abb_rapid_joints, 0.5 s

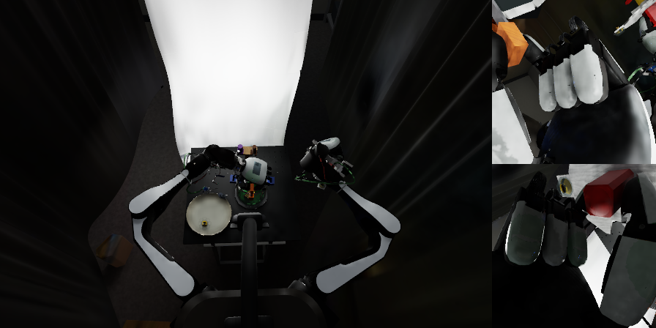R joints 9 -59 61 122 82 151, 451 -337 214, -4 -4 -100, -88 47 2, 26, tips 39 97 69, 43 48 76, 23 76 1, 39 72 -12, 53 71 -25. L joints 0 -78 80 -62 59 142, 386 -21 180, -50 3 -86, -11 -99 3, 12, tips 33 -92 74, 36 -57 80, 15 -76 10, 30 -76 -4, 44 -76 -15. Camera -127 35 1157, 54 -3 -84, -4 -100 1
T_ROB_R: MoveAbsJ [9.3,-58.7,61.0,122.3,81.9,150.8], vmax, fine, tool0;
T_ROB_R: g_MoveTo 25.7;
T_ROB_R: Set_thumb [39.3,96.9,68.6];
T_ROB_R: Set_index [43.3,47.7,76.4];
T_ROB_R: Set_middle [23.1,75.8,0.6];
T_ROB_R: Set_ring [38.7,72.1,-11.8];
T_ROB_R: Set_little [53.3,71.1,-24.9];
T_ROB_L: MoveAbsJ [-0.3,-78.3,79.6,-62.0,59.5,142.0], vmax, fine, tool0;
T_ROB_L: g_MoveTo 11.9;
T_ROB_L: Set_thumb [33.4,-91.7,74.0];
T_ROB_L: Set_index [35.9,-57.0,79.6];
T_ROB_L: Set_middle [14.7,-76.4,9.8];
T_ROB_L: Set_ring [30.5,-76.3,-3.8];
T_ROB_L: Set_little [43.9,-76.4,-14.8];

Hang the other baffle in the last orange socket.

T_ROB_R: g_MoveTo 0.0;
T_ROB_R: Set_thumb [39.9,96.9,68.2];
T_ROB_R: Set_index [43.3,47.5,76.5];
T_ROB_R: Set_middle [23.1,75.8,0.5];
T_ROB_R: Set_ring [38.7,72.2,-11.8];
T_ROB_L: MoveAbsJ [2.9,-78.6,80.1,-63.3,58.2,144.9], vmax, fine, tool0;
T_ROB_L: g_MoveTo 0.0;
T_ROB_L: Set_thumb [33.4,-91.9,74.0];
T_ROB_L: Set_middle [14.8,-76.5,9.9];
T_ROB_L: Set_ring [30.5,-76.3,-3.7];
